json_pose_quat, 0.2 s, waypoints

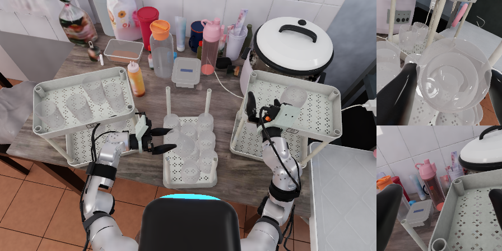R 415 -219 351, 100 2 3, 2 -93 -36, 77. L 355 48 216, 18 -98 -12, -93 -20 30, 58. Camera -4 6 907, 51 -1 -86, 1 -100 2
{"right": {"position": [0.415, -0.219, 0.351], "rotation": [0.135, -0.687, 0.121, -0.703], "gripper": 0.077}, "left": {"position": [0.355, 0.048, 0.216], "rotation": [0.498, 0.639, -0.387, 0.440], "gripper": 0.058}}

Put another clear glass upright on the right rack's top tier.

{"right": {"position": [0.410, -0.183, 0.351], "rotation": [0.245, -0.648, 0.117, -0.712], "gripper": 0.078}, "left": {"position": [0.364, 0.031, 0.247], "rotation": [0.578, 0.588, -0.299, 0.481], "gripper": 0.044}}
